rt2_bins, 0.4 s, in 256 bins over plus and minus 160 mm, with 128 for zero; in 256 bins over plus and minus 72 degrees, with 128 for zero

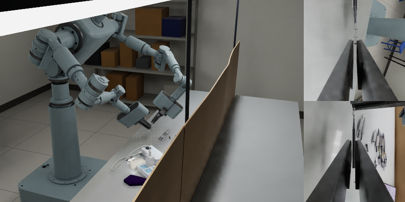R 384 -40 80, 45 58 -68, 77 13 63, 4. L 384 53 76, -61 -6 -79, -78 -12 62, 4. Camera 1001 -1676 867, -32 88 -34, 94 34 0

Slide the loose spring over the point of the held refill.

0 128 128 128 128 128 128 255 129 128 127 128 128 128 252
